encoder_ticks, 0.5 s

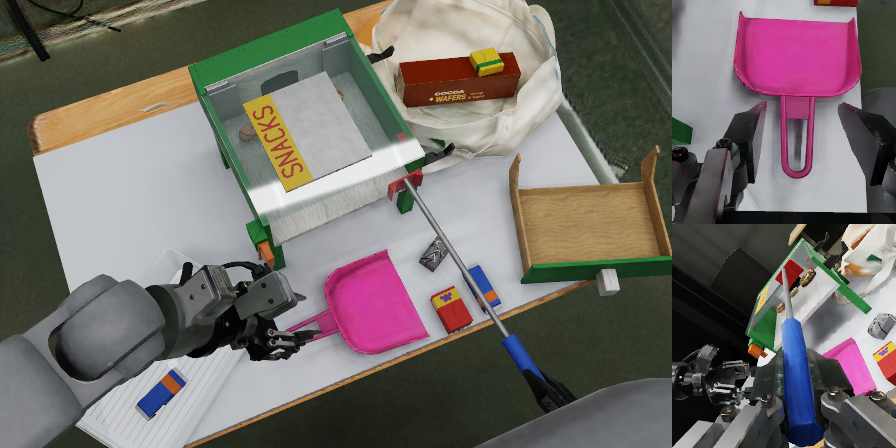R joints -155 73 37 131 63 29 -38, 163 -206 201, 96 26 -13, 10 -70 -71, 16. L joints -10 -37 69 -114 -49 27 25, 345 -7 95, 2 -66 -75, -100 -6 3, 49. Camera 107 48 979, 36 -14 -92, -37 -93 0
289,2879,2473,3535,2769,2378,1617,16,1933,1622,2829,749,1490,2355,2331,49

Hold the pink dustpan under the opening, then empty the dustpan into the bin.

289,2879,2471,3535,2768,2379,1618,0,1905,1603,2858,744,1491,2374,2314,50
